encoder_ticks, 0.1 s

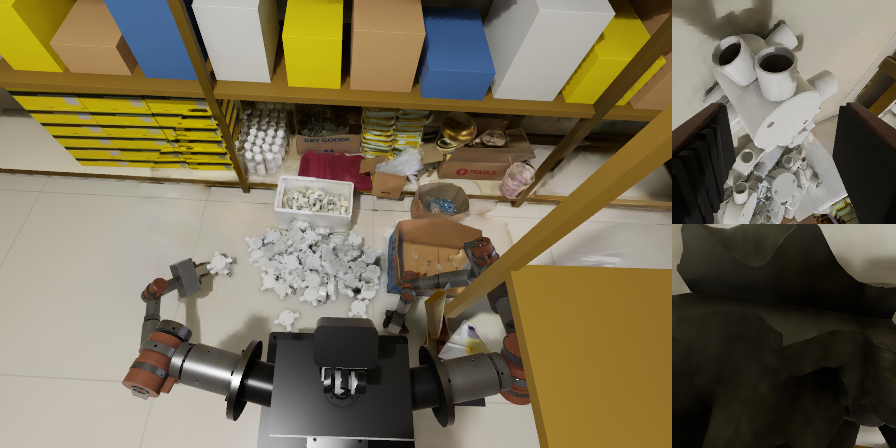R joints -35 73 -23 -73 72 51 11, 256 -253 64, -15 0 -99, 91 -39 -14, 62. L joints -75 -73 63 -86 -66 51 -65, 449 604 126, 64 -36 -68, 77 29 57, 42. Camera -89 23 1607, 47 0 -88, 3 -100 2
1648,2877,1790,1218,2866,2632,2173,62,1200,1218,2769,1071,1300,2629,1303,42

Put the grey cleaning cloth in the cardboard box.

1650,2877,1792,1216,2865,2632,2180,21,1200,1217,2769,1071,1300,2629,1303,42
